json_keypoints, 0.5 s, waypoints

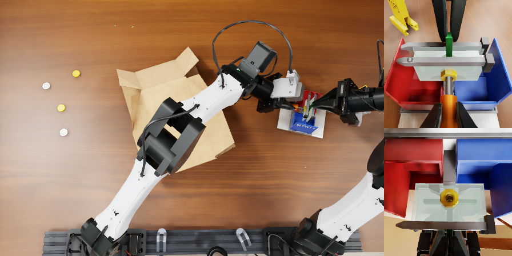R 344 -304 94, 17 70 -70, -97 25 1, 5. L 359 -245 57, -22 -84 -50, -97 26 0, 14. Camera 29 37 896, 30 -1 -95, -1 -100 0
{"right": {"points": [322.6, -387.3, 177.9, 355.5, -306.7, 94.3, 331.6, -300.6, 94.5]}, "left": {"points": [385.9, -145.2, 117.0, 342.6, -241.1, 56.7, 375.3, -249.9, 56.8]}}

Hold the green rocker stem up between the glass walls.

{"right": {"points": [322.7, -387.4, 177.6, 354.9, -307.0, 93.8, 332.9, -301.2, 93.9]}, "left": {"points": [386.0, -149.7, 116.5, 343.8, -246.0, 56.5, 374.9, -254.5, 56.8]}}
